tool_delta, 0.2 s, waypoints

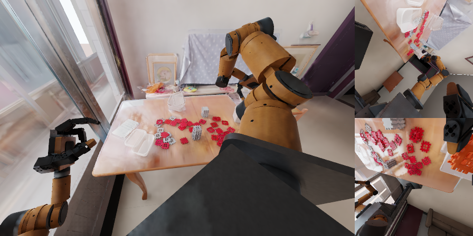R 540 481 736, -27 81 -52, -86 3 50, 51, tips -93 -72 150, -112 -134 148, -79 -142 151, -38 -90 42, -19 -109 35. L -334 357 302, 97 -2 26, -26 -10 96, 69, tips -93 70 152, -117 143 154, -92 160 151, -37 91 42, -18 109 35. Base. Head -38 42. Camera 686, 0 66 75, 100 0 0

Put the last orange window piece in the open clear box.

R497500503500500500498t500500500i500500499m500500500r500500500l500500500 L500500500500500500499t500500500i500500500m499501500r500500500l500500499 B500500500 E501500
